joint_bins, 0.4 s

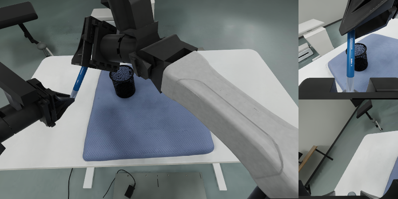R joints 39 121 125 -20 -21 39, 416 194 235, 47 84 -26, 52 -51 -68, 47. L joints 17 67 52 -8 42 30, 364 255 150, 85 -45 -28, -52 -82 -24, 12. Camera 114 15 487, 60 3 -80, 1 -100 -2

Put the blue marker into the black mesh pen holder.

128 127 125 131 129 129 0 128 128 128 128 128 128 0
